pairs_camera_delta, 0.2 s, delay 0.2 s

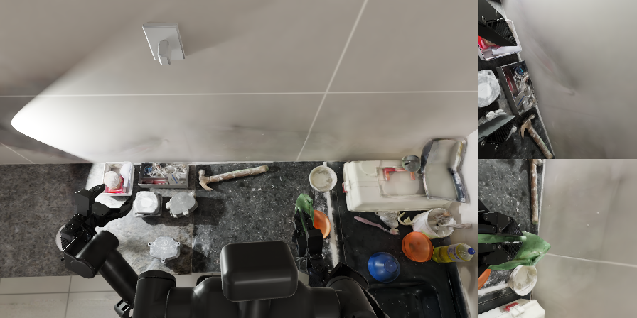R 222 200 1207, -7 -63 77, 99 -12 0, 9. L -417 108 1187, 29 -50 82, 93 35 -12, 103. Camera 1434, -1 -36 -93

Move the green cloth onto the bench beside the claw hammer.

R: position x=-64 y=+20 z=+61 rotation rx=-1.6 ry=+8.4 rz=-4.5 grip=-9
